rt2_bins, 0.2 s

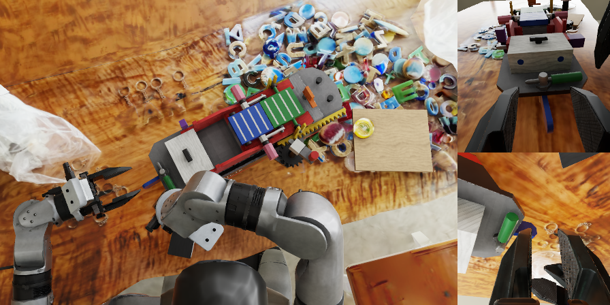R 184 112 109, 13 30 -95, -84 54 6, 20. L 226 183 114, 44 -88 -19, -90 -44 -6, 40. Camera 117 -2 846, 23 1 -97, 4 -100 0

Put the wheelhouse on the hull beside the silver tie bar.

0 120 127 126 135 124 146 66 128 128 128 128 128 128 130
